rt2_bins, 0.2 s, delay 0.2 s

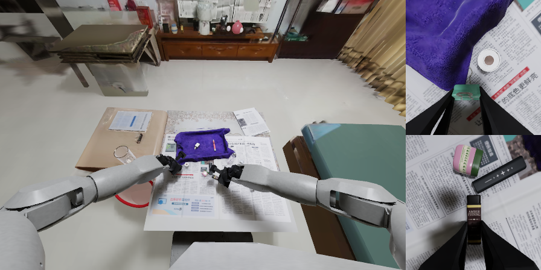R 438 -45 15, 14 31 -94, 90 -43 -1, 22. L 512 229 17, 25 -24 -94, -70 -71 -1, 40. Base. Camera 160 63 915, 56 0 -83, 1 -100 0

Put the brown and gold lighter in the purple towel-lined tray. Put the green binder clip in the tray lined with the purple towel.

0 129 129 137 128 128 131 255 123 125 132 126 128 126 255 128 128 128
